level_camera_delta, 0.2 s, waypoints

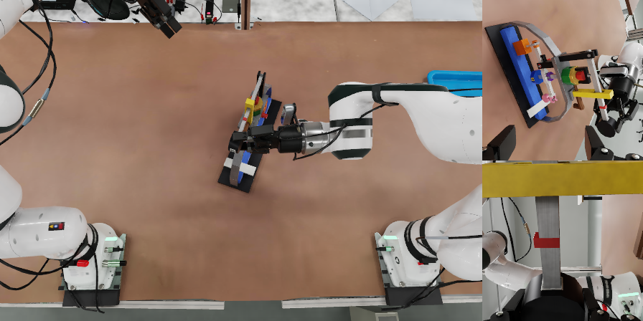R -12 711 328, -100 0 -5, 0 100 0, 57. L -184 611 615, 63 65 -43, 46 -75 -47, 70. Camera 1046, 0 93 36, 100 0 0

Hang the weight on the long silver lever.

R506502528500503500460 L500501500500500500501
